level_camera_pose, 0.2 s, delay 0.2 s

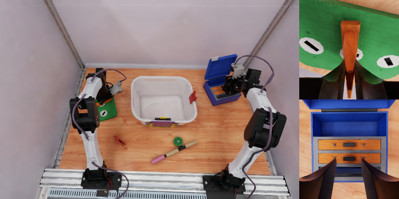R 456 861 588, -19 67 72, 97 0 25, 44. L -315 934 539, -3 100 9, 47 10 -88, 14. Camera 970, -1 86 51, 100 1 0
R614715397481567572597500525044 L421733385497600509547510412014

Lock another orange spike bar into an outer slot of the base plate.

L423735380500600503525503403000
